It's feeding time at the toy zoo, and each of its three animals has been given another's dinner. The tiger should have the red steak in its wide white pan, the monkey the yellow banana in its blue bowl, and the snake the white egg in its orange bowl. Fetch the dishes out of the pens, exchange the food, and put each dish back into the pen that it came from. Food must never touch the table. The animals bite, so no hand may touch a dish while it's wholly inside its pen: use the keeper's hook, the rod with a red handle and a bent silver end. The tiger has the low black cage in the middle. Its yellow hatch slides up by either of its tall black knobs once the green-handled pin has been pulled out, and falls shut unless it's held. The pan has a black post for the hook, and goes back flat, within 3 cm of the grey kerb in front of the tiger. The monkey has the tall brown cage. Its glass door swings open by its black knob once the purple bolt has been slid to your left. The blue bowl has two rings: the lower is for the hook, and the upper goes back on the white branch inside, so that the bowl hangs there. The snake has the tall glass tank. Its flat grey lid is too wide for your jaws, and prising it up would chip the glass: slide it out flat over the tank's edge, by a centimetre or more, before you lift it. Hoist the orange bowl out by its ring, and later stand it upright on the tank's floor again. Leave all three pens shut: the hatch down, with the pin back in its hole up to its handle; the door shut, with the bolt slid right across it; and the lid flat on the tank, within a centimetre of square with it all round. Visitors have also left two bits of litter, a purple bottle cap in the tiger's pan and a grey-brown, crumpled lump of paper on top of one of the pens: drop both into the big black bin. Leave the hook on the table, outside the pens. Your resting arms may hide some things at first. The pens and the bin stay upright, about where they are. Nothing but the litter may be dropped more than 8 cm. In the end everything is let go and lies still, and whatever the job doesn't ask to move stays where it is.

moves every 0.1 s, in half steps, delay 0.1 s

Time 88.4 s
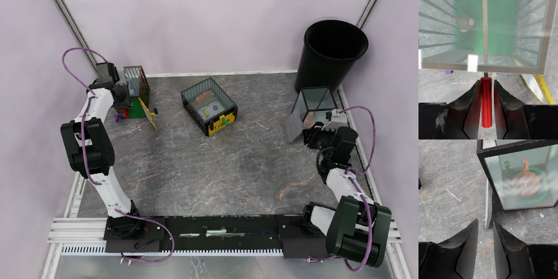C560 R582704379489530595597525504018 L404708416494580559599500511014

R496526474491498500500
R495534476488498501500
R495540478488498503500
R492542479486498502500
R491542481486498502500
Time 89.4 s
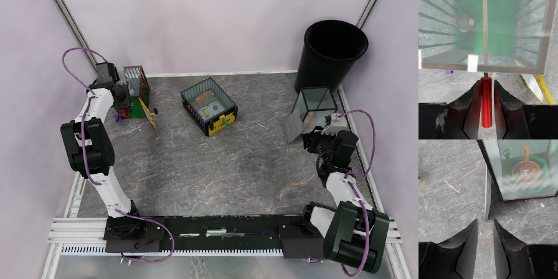C560 R581708375488535593597526503018 L404708416494580559599500511014

R501494503
R501494503
R501494503
R501494503
R501494503
R501494503
R501494503
R501496503
R501496503
R501496503
R501496503
R501496503
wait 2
R502482490 L504500500500502500490
R503468479 L511500500
R500444465 L517500501502504501490
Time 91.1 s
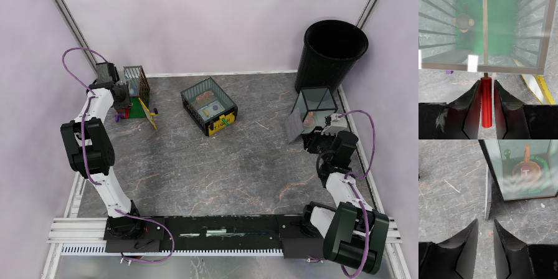C560 R582706375488533594597525503018 L404708416494580559599500511014

R494430454496498498500 L525500503502506501490
R489438456493496501500 L528498502502506501490
R459466469489488500512 L532498501501508498490
R431498482486482498512 L536500498499508497490
R424516492481482498509 L533500495499508497490
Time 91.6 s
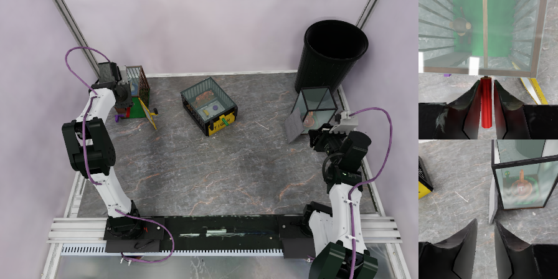C560 R578691370486527595597522508029 L406708417493579560599502510014

R420512502487482494500 L533500495499508497490
R429502512493488490500 L530500496498508495490
R425496521498488490500 L527500494498508495490
R445496519499494493500 L520500494498506495490
R451490526503496493500 L515502491497506497490
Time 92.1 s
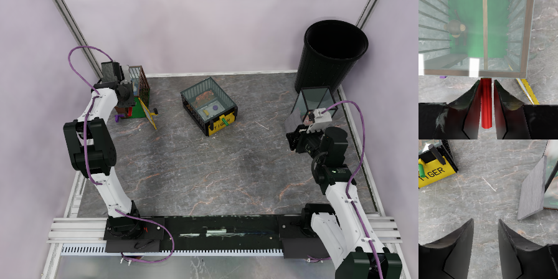C560 R559695370470534589595518525029 L408708418494579561600501508014

R447482531506496492500 L511502490497504497490
R429478536509492491500 L509504489
R440476530507492494500 L506504487
R445478530509494495500 L504504486
R442476531510494493500 L502506486
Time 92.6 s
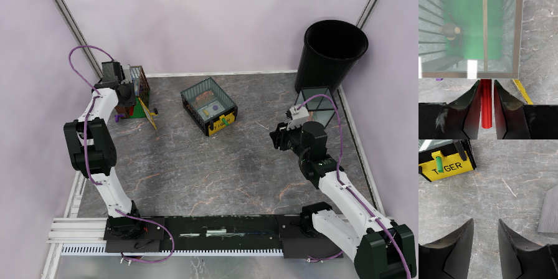C560 R548697373464537586593513533029 L410707418496578562600500506014

R423470535512490492500 L501506487
R434472530510490493500 L500508489494500499490
R438474531510492493500 L499508493
R438474531510492492500 L498506495
R418472536511486490500 L499504497
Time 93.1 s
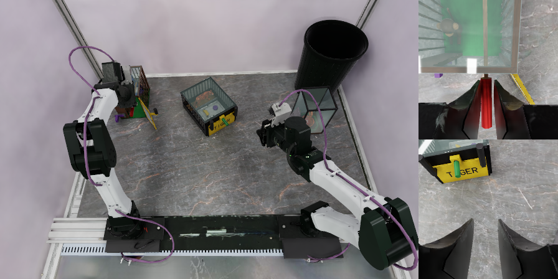C560 R535695377458536583590508542029 L410708417497579561600500506014

R433478527510488493500
R437484529510490493500 L498500504
R435488532510490492500 L498500505
R425488534510488492500 L498500505
R427506542510490493500 L498498505
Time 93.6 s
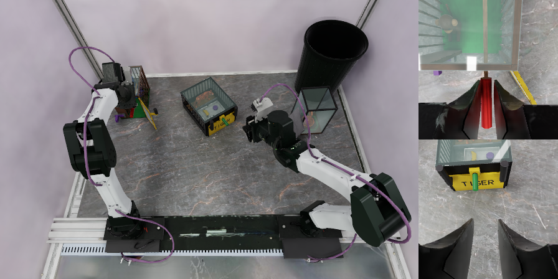C560 R522695381452537579586504551029 L410708416497580560600499506014

R447518544509496495500 L498498505
R466518542508500497500 L498500505
R472518538507502499500 L498498505
R474506534510502502500 L499498506
R473500536512502503500 L499498506
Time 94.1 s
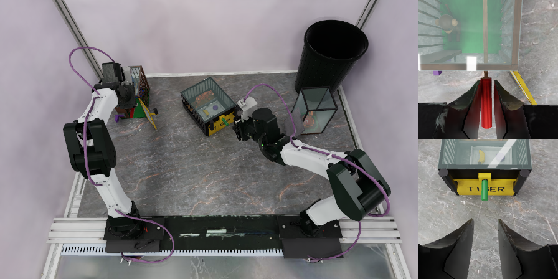C560 R515703387450539577584501554029 L410708416497580560600499506014

R475502531510500502500 L498502504
R479500528508500501500 L499506502
R481492522508500501500 L500508500
R482492520508502501500 L500506500
R483494519506502501500 L500506500
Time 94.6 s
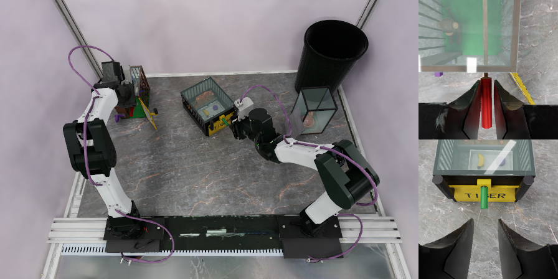C560 R512706390449537578584500555029 L410707417497580560600499506014

R483500519
R483502519
R486500516
R488494512
R489490510
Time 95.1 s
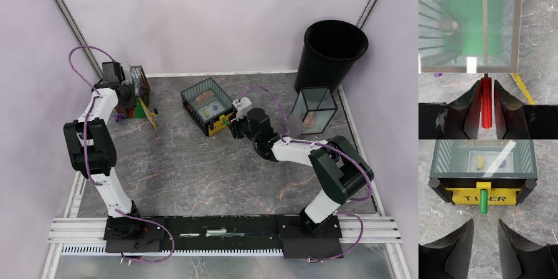C560 R511708392449537578584500554029 L410708417497580560600499506014

R490488508
R490490508
R490490508
R492492507
R496496505
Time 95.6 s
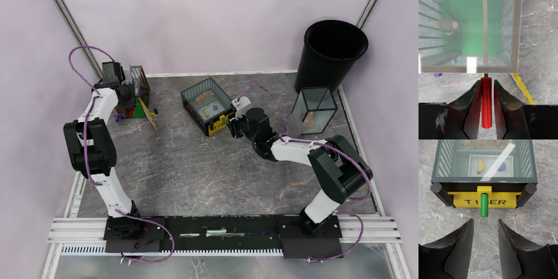C560 R510707393449535579584500554029 L410708417497580560600499506014

hold
hold
hold
hold
hold
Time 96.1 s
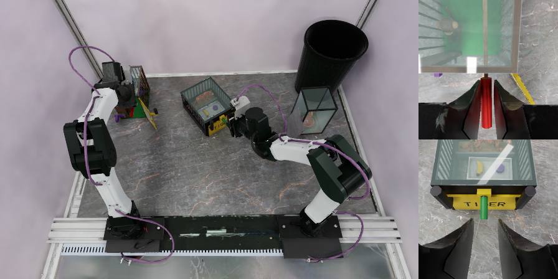C560 R510706394450535579584499554029 L410708417497580560600499506014

R492504507501498503500 L501504494502498501490
R487506514503498503500 L502506490504498500490
R478522525 L506508472506498501490
R471536531 L508506453504496500490
R471536531 L508492438506496501490
R475530526502498501500 L506472437511498500490
R484512517 L505470425511498500490
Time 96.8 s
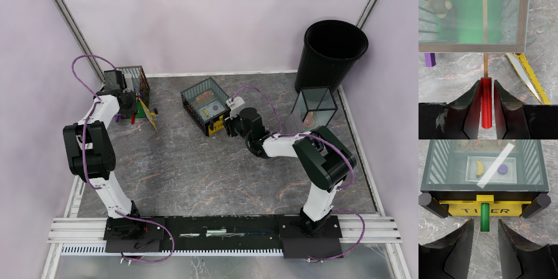C560 R506715398450537578584499554029 L411712409497580559600499506014

R489498515 L504482414506498501490
R494494508 L502490407
R498500504501500503500 L503494405
L502492431
L501496430503500499490
